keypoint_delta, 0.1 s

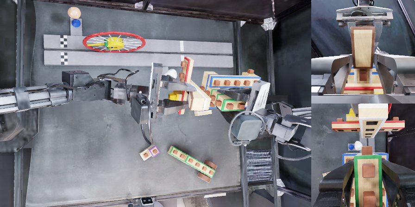R 325 535 56, -51 76 41, -4 -49 87, 30. L 238 530 59, 97 -23 -10, 2 50 -86, 31. Camera 870, 27 96 7, 96 -27 0

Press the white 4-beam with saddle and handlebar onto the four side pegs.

R486496502497483529500513476 L500500500499485527501516474
